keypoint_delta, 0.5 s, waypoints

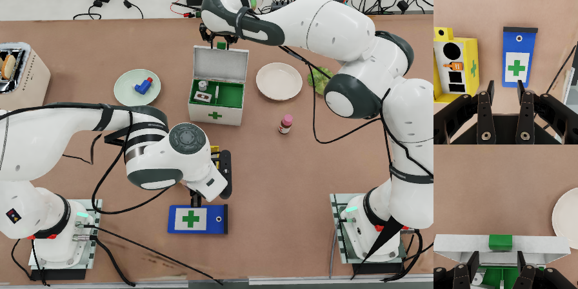R 10 822 801, 1 100 9, 99 0 -11, 55. L -59 860 265, 0 100 0, 2 0 -100, 40. Camera 1070, 0 90 44, 100 0 0

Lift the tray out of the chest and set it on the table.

R500473490524500495478500500 L500500500500500505500500496
